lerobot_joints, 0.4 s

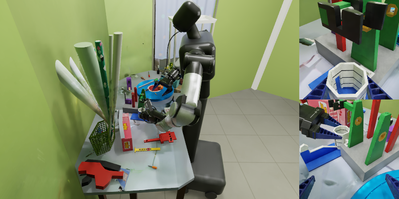R joints 4 -65 51 -128 64 4 -1, 236 -66 128, 51 78 -37, 84 -54 2, 103. L joints -11 58 -65 -98 63 -29 115, 323 116 70, 70 -67 -25, -69 -72 0, 52. Camera 58 1124 886, 17 -81 -57, -98 -20 0
{"right_j1.pos": 3.9, "right_j2.pos": -65.5, "right_j3.pos": 50.6, "right_j4.pos": -127.6, "right_j5.pos": 64.0, "right_j6.pos": 3.6, "right_j7.pos": -1.5, "right_grip.pos": 100, "left_j1.pos": -11.1, "left_j2.pos": 58.0, "left_j3.pos": -65.3, "left_j4.pos": -98.4, "left_j5.pos": 62.9, "left_j6.pos": -29.5, "left_j7.pos": 114.9, "left_grip.pos": 50}

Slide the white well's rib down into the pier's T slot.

{"right_j1.pos": 3.9, "right_j2.pos": -65.5, "right_j3.pos": 50.6, "right_j4.pos": -127.6, "right_j5.pos": 64.0, "right_j6.pos": 3.6, "right_j7.pos": -1.5, "right_grip.pos": 100, "left_j1.pos": -11.8, "left_j2.pos": 57.1, "left_j3.pos": -66.3, "left_j4.pos": -96.4, "left_j5.pos": 61.8, "left_j6.pos": -30.5, "left_j7.pos": 113.7, "left_grip.pos": 11}
